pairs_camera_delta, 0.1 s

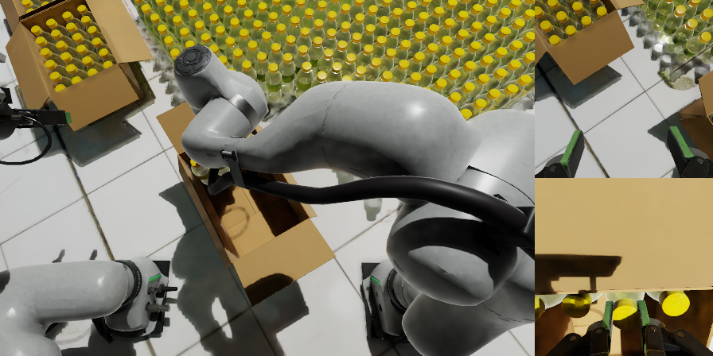R -109 -101 812, 5 30 95, 87 -48 10, 30. L -467 -127 607, 3 -21 98, 100 -1 -4, 91. Camera 929, -4 -28 -96

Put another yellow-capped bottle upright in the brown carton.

R: position x=-5 y=-1 z=+14 rotation rx=+0.9 ry=-0.5 rz=+0.5 grip=-29
